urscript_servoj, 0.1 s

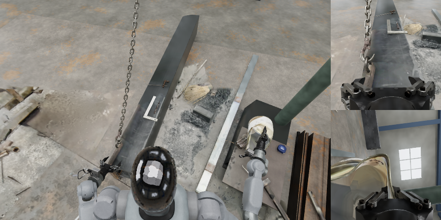R joints -78 47 61 98 -37 -9 -6, 529 -665 305, 92 -39 1, -5 -10 99, 11. L joints 108 -82 -74 -137 -13 35 45, 303 331 156, 79 -21 -57, -25 -97 1, 97. Camera -105 -39 1382, 56 3 -82, 6 -100 0
servoj([-1.3582, 0.8117, 1.0564, 1.7069, -0.6516, -0.1628, -0.1085]) # right
rq_move(225) # right
servoj([1.8918, -1.4307, -1.3002, -2.3846, -0.2246, 0.6176, 0.7936]) # left
rq_move(0) # left

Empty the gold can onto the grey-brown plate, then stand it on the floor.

servoj([-1.3588, 0.7882, 1.0296, 1.7671, -0.6384, -0.1984, -0.1858]) # right
rq_move(255) # right
